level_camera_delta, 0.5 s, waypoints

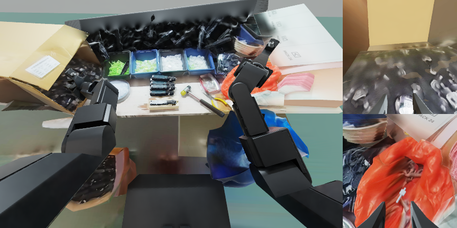R 324 365 405, 55 50 67, 77 1 -63, 28. L -476 454 416, -96 4 26, 26 -2 96, 27. Base. Camera 532, 0 87 50, 100 0 0

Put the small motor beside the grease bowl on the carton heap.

R500500500500500500501 L568515489488520485502 B500500500
